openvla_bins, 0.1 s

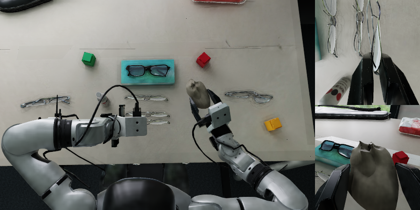R 124 -24 755, -42 -83 37, 90 -42 9, 53. L -83 54 782, 33 -4 95, 3 100 3, 7. Camera 861, 1 -18 -98

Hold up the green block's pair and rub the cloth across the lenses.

128 128 128 128 128 128 111 128 131 130 128 129 130 0
